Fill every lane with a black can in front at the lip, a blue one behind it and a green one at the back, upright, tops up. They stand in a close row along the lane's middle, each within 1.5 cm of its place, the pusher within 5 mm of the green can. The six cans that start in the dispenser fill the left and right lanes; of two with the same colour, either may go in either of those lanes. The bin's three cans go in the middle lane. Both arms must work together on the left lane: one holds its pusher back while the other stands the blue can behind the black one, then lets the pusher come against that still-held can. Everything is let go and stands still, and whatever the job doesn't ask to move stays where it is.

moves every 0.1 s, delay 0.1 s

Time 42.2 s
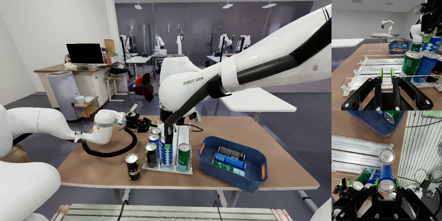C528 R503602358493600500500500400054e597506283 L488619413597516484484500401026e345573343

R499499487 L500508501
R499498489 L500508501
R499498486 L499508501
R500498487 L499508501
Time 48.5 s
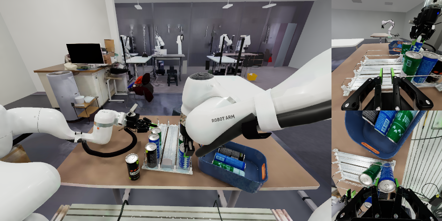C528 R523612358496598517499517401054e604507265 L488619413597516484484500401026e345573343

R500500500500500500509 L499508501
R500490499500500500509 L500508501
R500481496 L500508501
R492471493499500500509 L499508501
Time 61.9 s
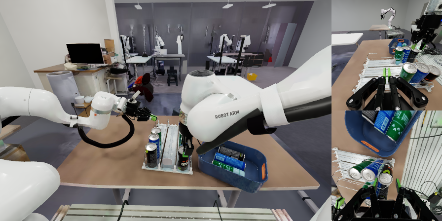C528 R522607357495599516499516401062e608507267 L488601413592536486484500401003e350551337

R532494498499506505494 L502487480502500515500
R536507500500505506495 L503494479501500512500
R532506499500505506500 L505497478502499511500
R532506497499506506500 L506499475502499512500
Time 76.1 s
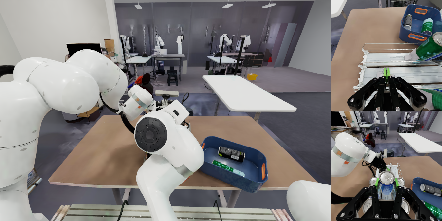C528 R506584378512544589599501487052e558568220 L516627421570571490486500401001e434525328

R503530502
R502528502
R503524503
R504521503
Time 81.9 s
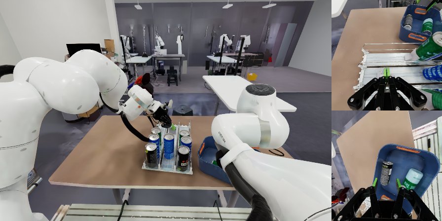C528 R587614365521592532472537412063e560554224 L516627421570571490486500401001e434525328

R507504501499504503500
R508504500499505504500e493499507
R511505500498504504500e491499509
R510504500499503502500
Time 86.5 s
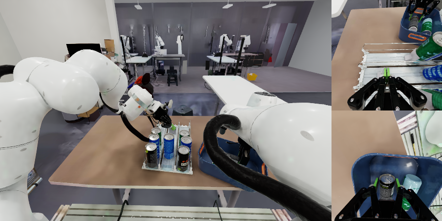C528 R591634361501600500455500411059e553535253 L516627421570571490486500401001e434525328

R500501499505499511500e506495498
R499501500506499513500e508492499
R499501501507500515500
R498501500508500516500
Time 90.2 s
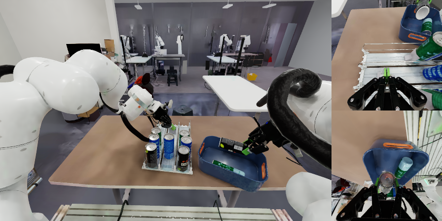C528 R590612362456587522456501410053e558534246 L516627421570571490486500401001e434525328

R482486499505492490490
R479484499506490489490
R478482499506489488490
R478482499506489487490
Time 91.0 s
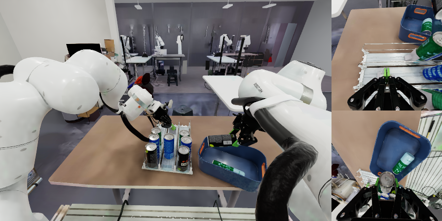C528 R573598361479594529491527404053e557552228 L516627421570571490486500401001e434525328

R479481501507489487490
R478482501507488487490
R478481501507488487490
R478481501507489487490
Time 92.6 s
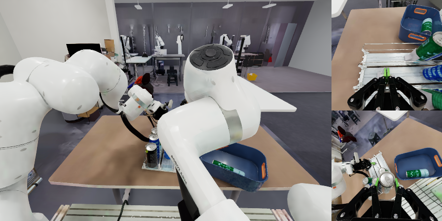C528 R532575361515574565577532445053e567564214 L516627421570571490486500401001e434525328

R470499501507488487490e507495498
R469500500506487488490
R469499501507487488490
R469500503508488487490
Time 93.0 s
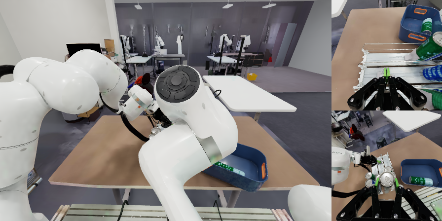C528 R520574361516564575591520464053e568565214 L516627421570571490486500401001e434525328

R469500502508488487490
R469499502507488487490e499497501
R475511502506490490490e501496500
R478525501504492492490
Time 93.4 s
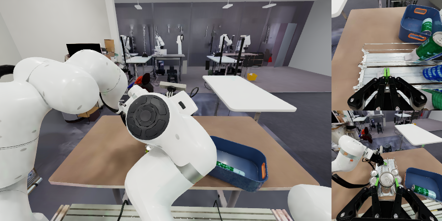C528 R508575362514553584598505481053e567568213 L516627421570571490486500401001e434525328

R489534502503495496490
R496534503
R501525503
R498525504e500496501
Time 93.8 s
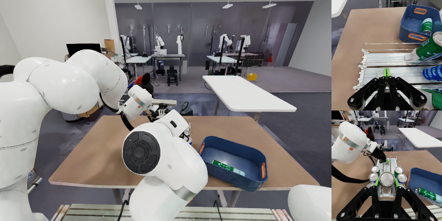C528 R504588363512550586599500486053e567569213 L516627421570571490486500401001e434525328

R498529506e497496503
R498527507
R498523505
R496523501
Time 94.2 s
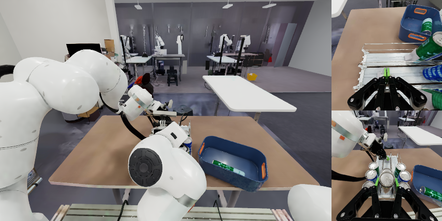C528 R504599365512549586599500486053e566569214 L516627421570571490486500401001e434525328

R497522500
R498516500
R498513499
R497513497
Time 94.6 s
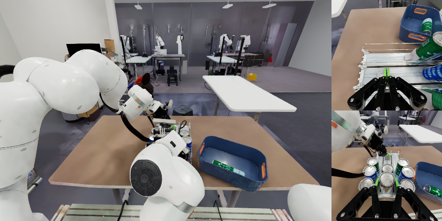C528 R504607365512550586599500486053e565571214 L516627421570571490486500401001e434525328

R498510498
R498505499e501496500
R498504499e501495500
R498506498
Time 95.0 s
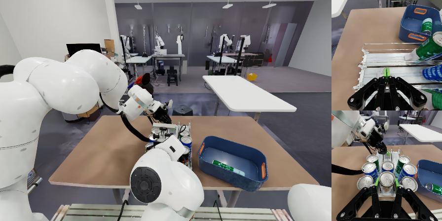C528 R504610364512549586599500486053e564572214 L516627421570571490486500401001e434525328

R499508497
R499508497
R498506497
R498503498500499501514
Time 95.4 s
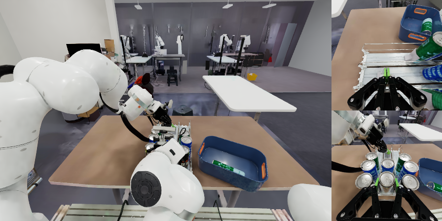C528 R504613364512550586599500486053e565572214 L516627421570571490486500401001e434525328

R498501499500499501511
R498500500500499500511
R499500499500499500505
hold
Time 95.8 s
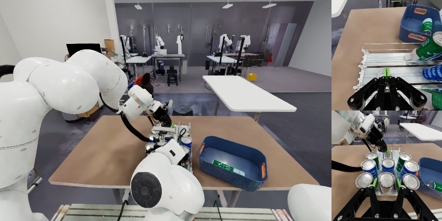C528 R503613364512550586599500486064e565572214 L516627421570571490486500401001e434525328

hold
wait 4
R499491495
R498480489
R499467482
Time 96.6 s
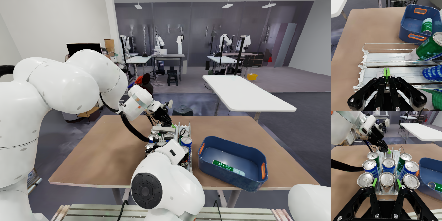C528 R503611363511550586599501487064e566571213 L516627421570571490486500401001e434525328

R499461478
R508466483496496498495
R518474489491491497495
R528489498487488498500
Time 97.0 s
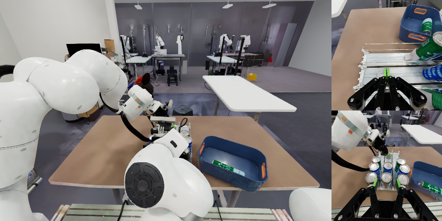C528 R504598355508553585600498492060e575566210 L516627421570571490486500401001e434525328

R528496501487487499500
R527501502488486498500
R527500502488486498500e535453518
R526500502486486499500e536453522
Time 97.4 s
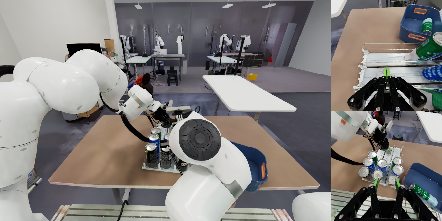C528 R515596355495568573599495512058e588547214 L516627421570571490486500401001e434525328

R526500502486486498500
R526501503487486498500
R525503501487487498500
R525505501487487498500
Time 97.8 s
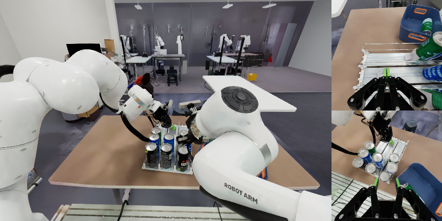C528 R527598357484581556595497532058e601531223 L516627421570571490486500401001e434525328

R524505502487486498500
R524507502487486498500
R523509502487487498500
R523510502487487498500
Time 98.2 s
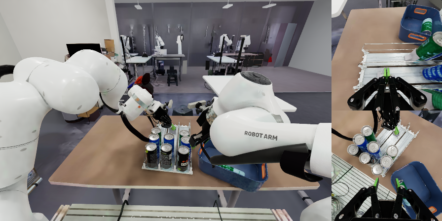C528 R536601357478590538587501549058e608523231 L516627421570571490486500401001e434525328

R522510503487486498500
R522512503487486498500
R522513503487487498500
R523512503487487498500
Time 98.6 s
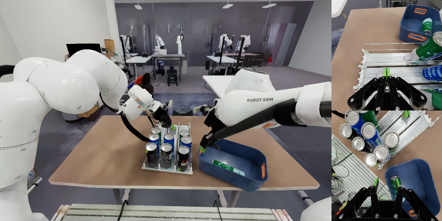C528 R546607358475596515576510565058e610515243 L516627421570571490486500401001e434525328

R523511504487487498500
R513505504492493498500
R511504503494494498500
R512505500494492498500
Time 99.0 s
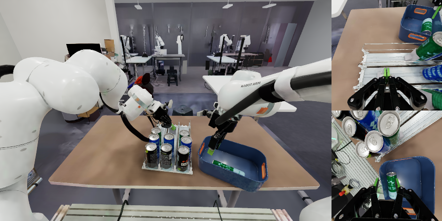C528 R554613359477597493564520574058e608509257 L516627421570571490486500401001e434525328

R515507502492492499500
R510504506495495499500
R507501502496496499500
R507500500497496499500
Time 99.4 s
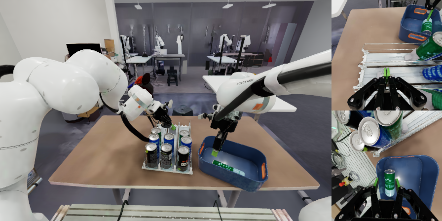C528 R559616359480596483557526578058e607507265 L516627421570571490486500401001e434525328

R508502502496497499500
R508503504497497499500
R507501502497497499500
R507500501497497499500
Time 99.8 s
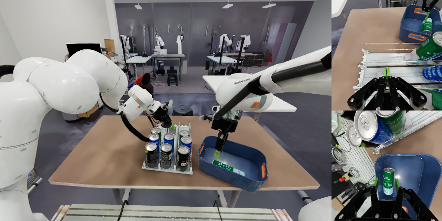C528 R561618359482596478553529580058e607507268 L516627421570571490486500401001e434525328

R507500502497497499500
R504500502
R502498502
R501497501
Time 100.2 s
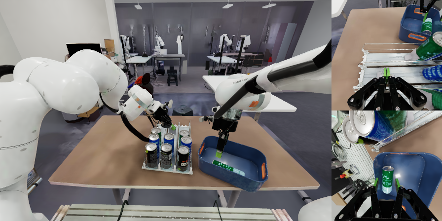C528 R563619359483595474551531580058e606506272 L516627421570571490486500401001e434525328

R501497500
R501498500
R501498500
R501498500
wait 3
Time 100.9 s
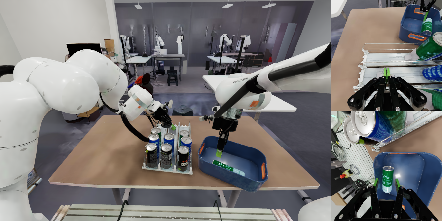C528 R563618359484595474551531581058e606506272 L516627421570571490486500401001e434525328

hold
R498509500500502500500
R495517499
R493527497500502501500
R492530496
R495525496
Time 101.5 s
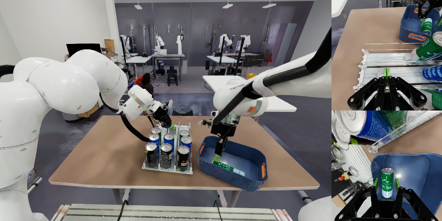C528 R561625358483595474553531579058e605506274 L516627421570571490486500401001e434525328

R495521497
R496515498
R497514498
R497508499501500500460
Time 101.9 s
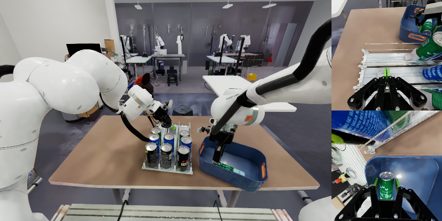C528 R560633356483595474553531579058e604506278 L516627421570571490486500401001e434525328

R498503500501500500460
R498500500500500500460
R499500500500500500460
R499500500500500500460
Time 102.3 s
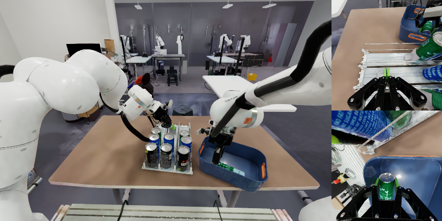C528 R560634356483595474553531579052e604506278 L516627421570571490486500401001e434525328

R499500500500500500460
R506498503
R513495506501500500490
R521496509505500497490
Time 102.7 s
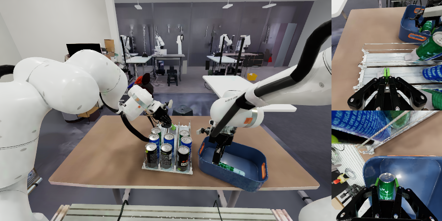C528 R561634357483595475553531579052e604506278 L516627421570571490486500401001e434525328

R522497509508500495490
R523501508511500493490
R525502509513500492490
R524502509512500492490
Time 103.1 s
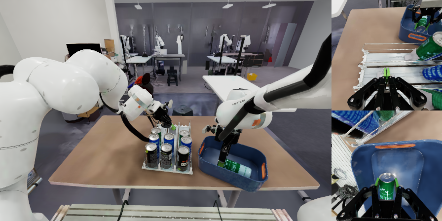C528 R569633361489598484554519582052e605506273 L516627421570571490486500401001e434525328

R520502507510500493490
R513501506506500495490
R509501505504500497490
R504500502502500499514
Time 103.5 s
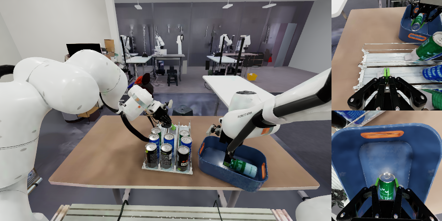C528 R577634364499600498556502583052e604507266 L516627421570571490486500401001e434525328

R502500501501500500507
R501499500499500497507
R501500500497500494500
R501500500493500490500
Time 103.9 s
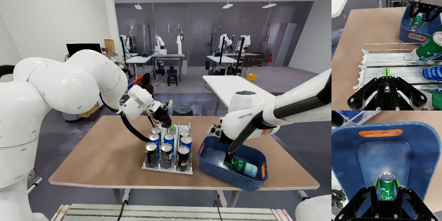C528 R578634364502600499556500583059e603507267 L516627421570571490486500401001e434525328

R502501501491500488500
R502500502491500486500
R501500501491500485500
R501500500491500485500
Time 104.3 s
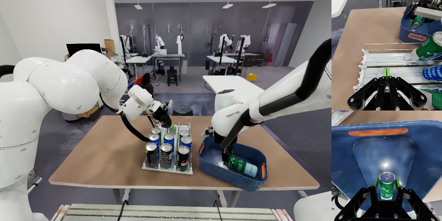C528 R579634364517598488556500583059e600506275 L516627421570571490486500401001e434525328

R501500502491500486500
R501500503492500489500
R500500502494500491500
R500499501496500494500
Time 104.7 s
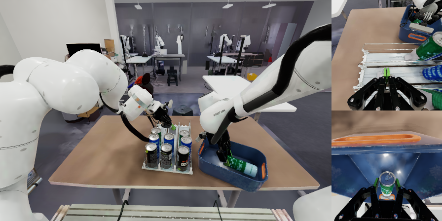C528 R579634363536590476556500583059e598507290 L516627421570571490486500401001e434525328

R500500500498500496500
R500500500499500499460
R501501500500500500460
R501501500500500500460
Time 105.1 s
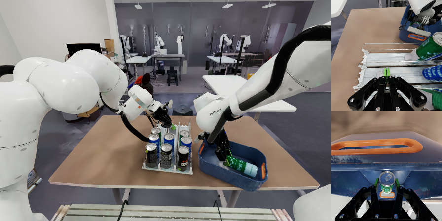C528 R579634364541587473556500583055e598507295 L516627421570571490486500401001e434525328

R501501500500500500460
R500501500500500500460
R500501500500499500460
R500492500
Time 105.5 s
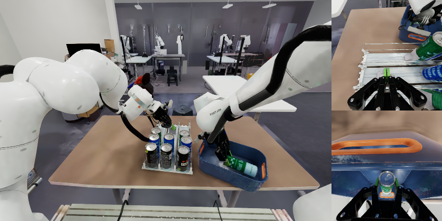C528 R579634364541587472556500583053e598507295 L516627421570571490486500401001e434525328

R500483500
R500468499
R500460499
R499461499
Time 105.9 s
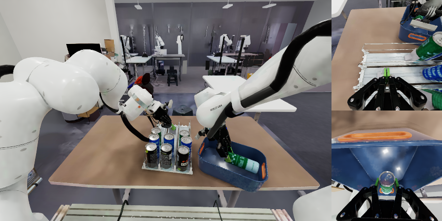C528 R579628364541587473555499583053e598507291 L516627421570571490486500401001e434525328

R500466499
R500476499
R500483499
R500492499
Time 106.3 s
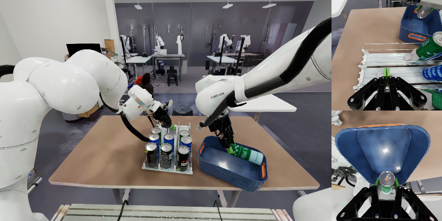C528 R579615364542587473555499583053e598506284 L516627421570571490486500401001e434525328

R500496500
R500497500
R500497500
R499497500
R499497500
R500498499
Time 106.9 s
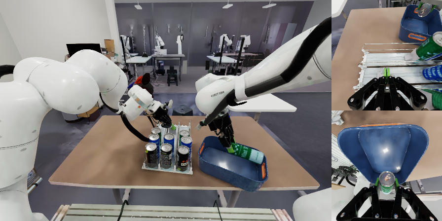C528 R579613364541587473555500583053e598506283 L516627421570571490486500401001e434525328

hold
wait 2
R495495501503502501490
R491490504506504503490
R485482507510506505490
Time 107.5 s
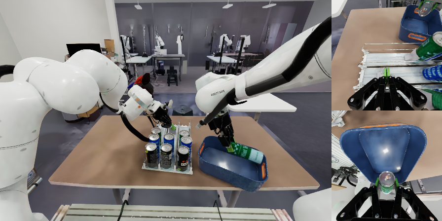C528 R578612364540588474557498582053e598506281 L516627421570571490486500401001e434525328

R482480508513508506490
R479478509514508507490
R479478509514508507490
R480478509515508506490
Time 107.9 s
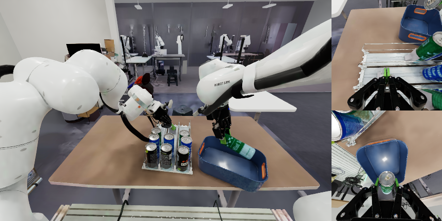C528 R570602368529595488566489574053e598507271 L516627421570571490486500401001e434525328

R479479510515508506490
R479479509515509507490
R479479510514509507490
R480478510515508507490
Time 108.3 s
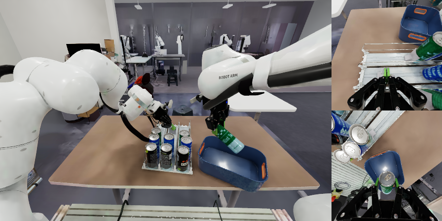C528 R561592372519598506577481561053e599509261 L516627421570571490486500401001e434525328

R478478509515508506490
R479478510515509506490
R479479510514509506490
R478481513515508507490
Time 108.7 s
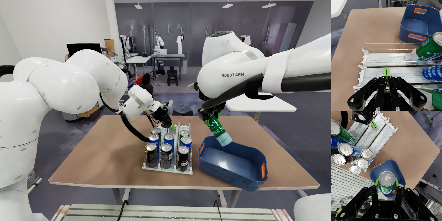C528 R552582376512596525586477546053e598512252 L516627421570571490486500401001e434525328

R478482512515508507490
R477486512515509507490
R476488513515509506490
R474492515515508506490
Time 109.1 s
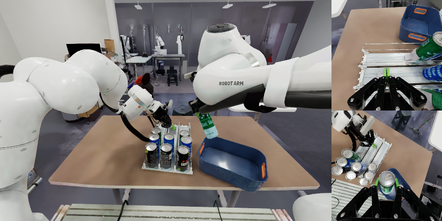C528 R542575380507589545593478530053e596514247 L516627421570571490486500401001e434525328

R473493515515509506490e487504496
R473496515516509506490e484505498
R471497516516509506490
R471500516516509506490
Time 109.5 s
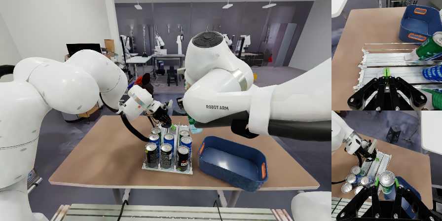C528 R532572385505580560597482515053e591516245 L516627421570571490486500401001e434525328

R471499517515509506490
R470499516515508506490
R469498517516508507490
R470502517516509507490
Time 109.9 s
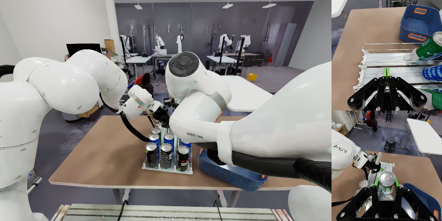C528 R518572391507564577600492497053e577522243 L516627421570571490486500401001e434525328

R470505516515509506490
R480518510509505503490
R490529505504502501490
R499526502
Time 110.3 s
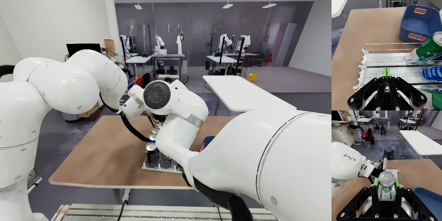C528 R508577396512550585599499487053e562533242 L516627421570571490486500401001e434525328

R498523500
R497527497
R498525496
R499524497
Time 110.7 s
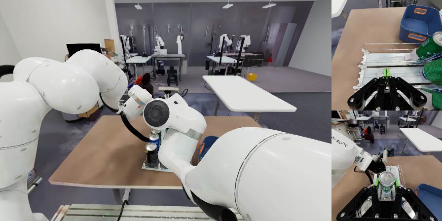C528 R508589394512550585599499486053e559536241 L516627421570571490486500401001e434525328

R498523498
R498524498
R499518501
R499515501
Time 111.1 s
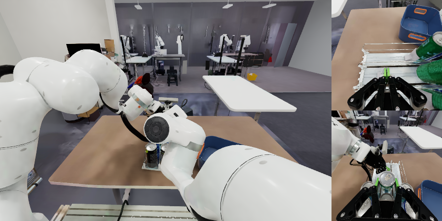C528 R508599393512550586599499486053e556540240 L516627421570571490486500401001e434525328

R499514502
R499511502
R499508502
R499506502
